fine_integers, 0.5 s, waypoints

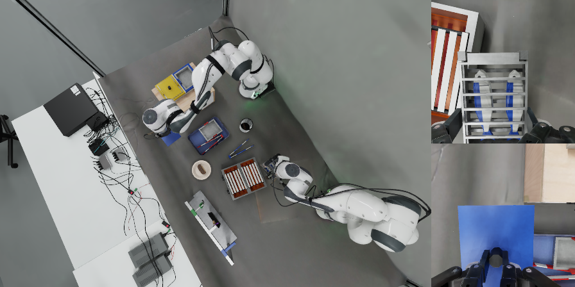R 683 -442 274, -2 -1 -100, -99 -16 2, 18. L 211 101 122, 0 -3 -100, -100 -9 0, 78. Camera 563 -58 1479, -8 -15 -99, -86 50 0
68341,-44204,27354,23765,-20197,-63,1777,21084,10082,12172,23111,-21016,315,7808

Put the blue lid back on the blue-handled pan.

63313,-47834,33375,23557,-19998,-699,1,29779,7689,10924,21274,-22953,116,3851
